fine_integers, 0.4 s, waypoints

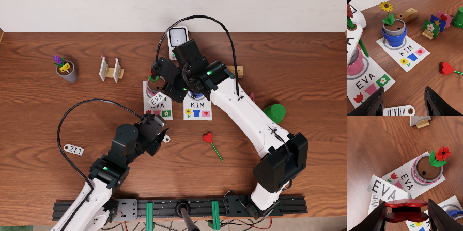R 374 48 226, 26 51 -82, 89 -45 0, 40. L 255 65 173, 62 -62 -49, -71 -71 0, 41. Camera 32 51 926, 33 -3 -94, -2 -100 3
37431,4828,22580,-23313,-14289,-7253,3995,25531,6487,17254,22354,-9219,13098,4081

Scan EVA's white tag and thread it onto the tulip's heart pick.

42364,7074,24914,-24666,-11820,-9113,0,23701,11686,17094,22825,-8342,13680,4182
